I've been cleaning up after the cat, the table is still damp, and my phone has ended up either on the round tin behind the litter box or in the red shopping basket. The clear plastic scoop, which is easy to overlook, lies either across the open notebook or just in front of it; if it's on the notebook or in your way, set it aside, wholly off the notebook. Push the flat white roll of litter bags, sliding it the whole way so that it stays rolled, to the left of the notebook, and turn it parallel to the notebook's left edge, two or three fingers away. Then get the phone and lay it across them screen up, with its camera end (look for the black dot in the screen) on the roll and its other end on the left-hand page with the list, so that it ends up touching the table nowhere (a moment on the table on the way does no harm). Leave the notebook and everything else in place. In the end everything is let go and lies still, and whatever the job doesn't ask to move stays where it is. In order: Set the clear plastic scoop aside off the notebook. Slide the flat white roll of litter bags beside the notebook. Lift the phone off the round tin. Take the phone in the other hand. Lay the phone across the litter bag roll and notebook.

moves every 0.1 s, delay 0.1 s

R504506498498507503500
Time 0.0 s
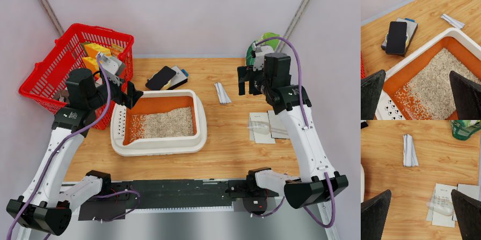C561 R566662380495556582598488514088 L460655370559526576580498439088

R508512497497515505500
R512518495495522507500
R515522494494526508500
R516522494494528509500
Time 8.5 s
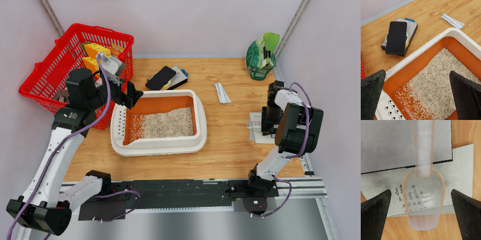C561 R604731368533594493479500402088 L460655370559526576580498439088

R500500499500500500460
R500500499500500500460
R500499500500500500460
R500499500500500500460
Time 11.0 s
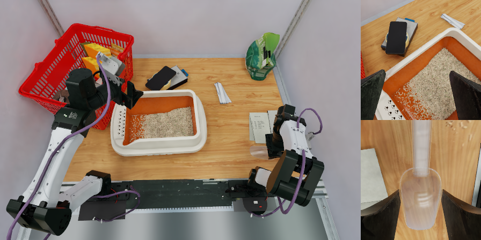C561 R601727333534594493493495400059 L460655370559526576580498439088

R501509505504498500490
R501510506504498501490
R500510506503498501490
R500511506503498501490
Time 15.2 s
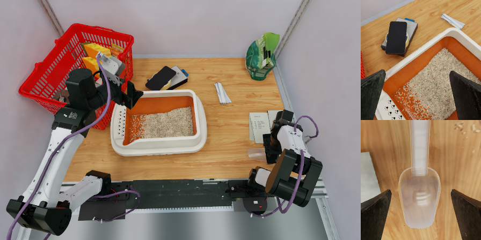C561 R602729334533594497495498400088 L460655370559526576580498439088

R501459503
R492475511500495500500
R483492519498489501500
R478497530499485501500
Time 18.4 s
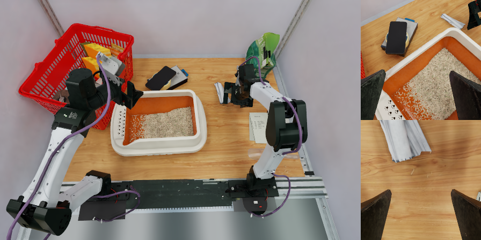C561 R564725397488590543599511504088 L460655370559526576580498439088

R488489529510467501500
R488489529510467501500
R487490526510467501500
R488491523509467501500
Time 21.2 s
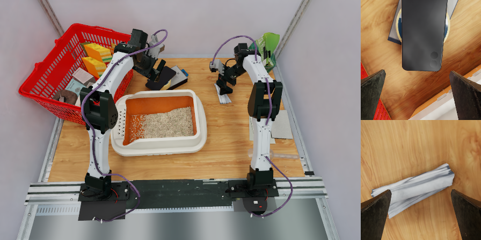C561 R554727424446584511517498599088 L468702420533583544581500441088

R484503508499496505500 L503517496498502503500
R484502506499496505500 L504516498499502502500
R484501503498497505500 L505515500500502502500
R485500502498497505500 L505515500500503502500
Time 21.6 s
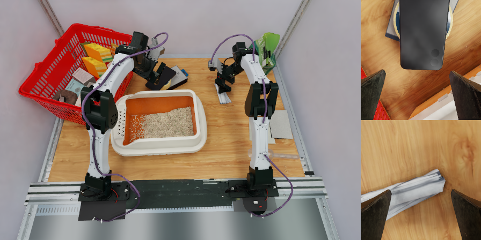C561 R553730428446584510515498599088 L468706420531585543581500441088

R485499503499497505500 L506514501500503502500
R485500502498497505500 L506514501
R486500500498497505500 L506514500
R486499499498498505500 L505512499
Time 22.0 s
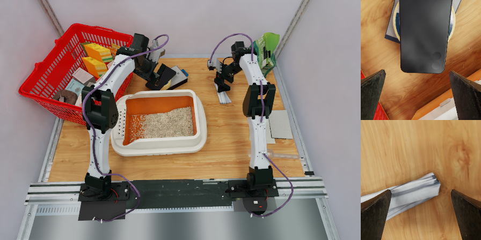C561 R552731430446584511515497599088 L468708420531585543580501441088

R487499495498498505500 L505510498
R487497495498498505500 L505507498
R487497495499498505500 L505507498
R487496496499498505500 L505506498
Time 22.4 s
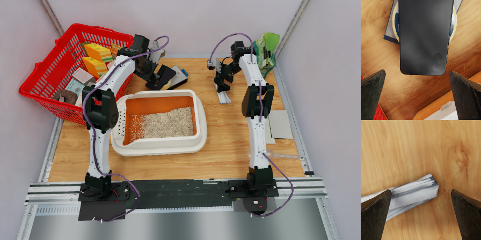C561 R552731430446584510515498599088 L468709420531585543580501441088

R487496496499498505500 L505505498
R488493498500498505500 L504506498
R491493499500498504500 L503505498
R495494499 L501503499
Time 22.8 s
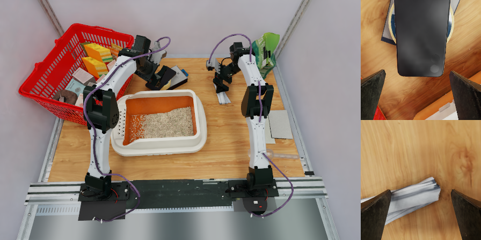C561 R549731429443582508513500599088 L469710420531585542579501439088

R499495500
hold
R502504499
R503504500
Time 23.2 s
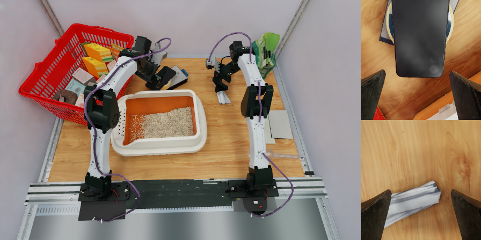C561 R548729429442581508513500599088 L469711420531585542579501439088

R502503501
R502503501
R501503501
R501502500
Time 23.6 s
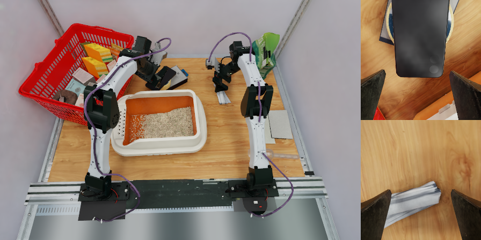C561 R548730429442581507513500599088 L469711420531585542579501439088

hold
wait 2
R504505497501505499500
R506509494501509498500
R506507494501510498500
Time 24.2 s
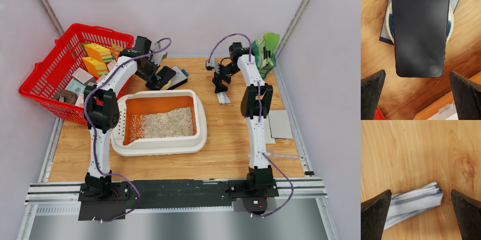C561 R549734426442581506513503599088 L469711420531585542579501439088

R505498503504509498500
R505501509504506498500
R504504507503505498500
R504505505502504498500
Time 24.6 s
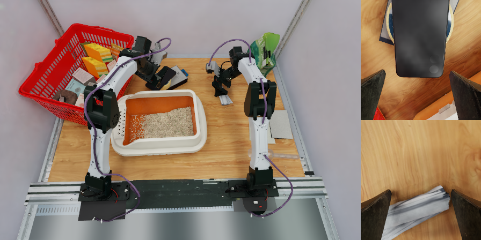C561 R549734426442581509517501599088 L469711420531585542579501439088

R504507503501504498500
R504508502501504498500
R504510501500503498500
R505512500500503498500
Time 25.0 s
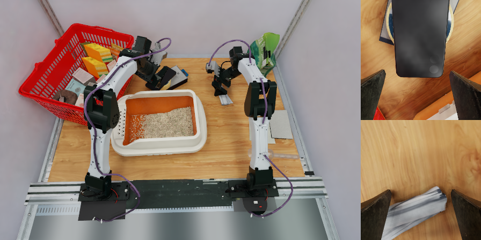C561 R549734426442580511518500598088 L469711420531585542579501439088

R504512501500503497500
R504512500500502497500
R504512500499502497500
R506512501500502497500
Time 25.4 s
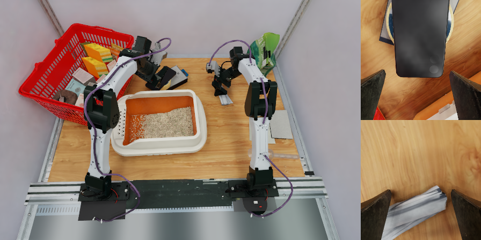C561 R549734426441580512519500598088 L469711420531585542579501439088

R505512501500502497500
R505512501500502497500
R505512501500502497500
R505512501500502497500
R503504501499503497500
R502496500499503497500
R506497497499503497500
R510497495500503497500
R513498492500503497500
R515498488500503497500
R515498485499504497500
R516498483500504497500
R518498475500506497500
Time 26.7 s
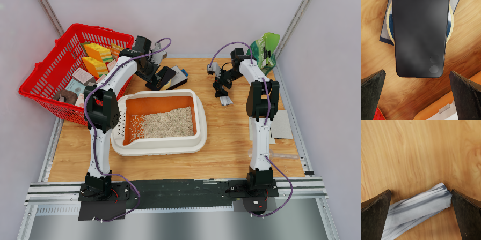C561 R550734423441580512520500598088 L469710420531585542579501439088

R519498468500508497500
R520499464500509497500
R520498464500510497500
R519498466500511497500
